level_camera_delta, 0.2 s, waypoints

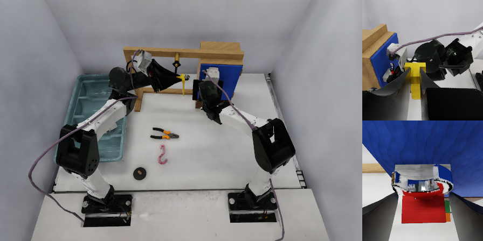R 126 760 641, 3 36 93, 100 1 -4, 77. L -8 554 531, 96 -24 13, 13 -1 -99, 14. Camera 942, 1 85 53, 100 -1 0

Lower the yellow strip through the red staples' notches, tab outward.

R499498501501500500501 L500502501500500500486
